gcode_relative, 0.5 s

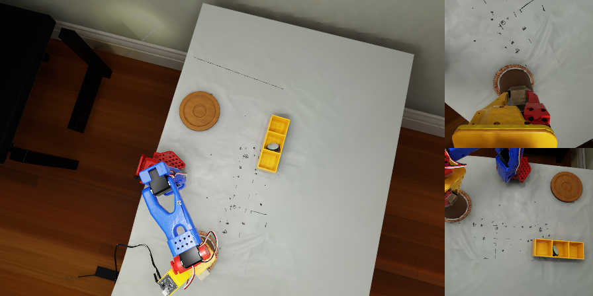R 131 -148 119, 8 -9 -99, 83 -55 11, 25. Camera 136 -7 800, -4 13 -99, 97 26 0

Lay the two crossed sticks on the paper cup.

G91 G1 X0.0 Y0.4 Z0.3 A0.0 B0.0 C-0.7 S35.3
